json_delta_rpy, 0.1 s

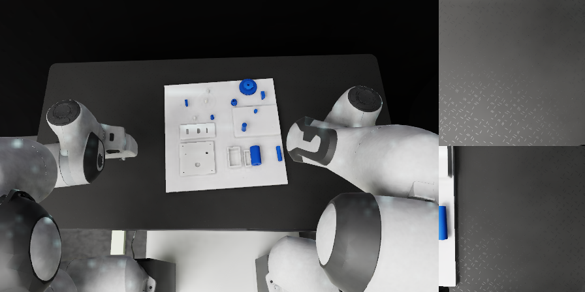R 337 -340 152, -1 0 -100, 3 -100 0, 77. L 341 285 137, -2 1 -100, 2 -100 -1, 76. Camera 15 -39 1057, 35 0 -94, -4 -100 -1

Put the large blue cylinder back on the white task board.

{"right": {"grip": 1.00}, "left": {"position": {"x": 0.3, "y": -0.1, "z": 0.1}, "grip": 1.00}}
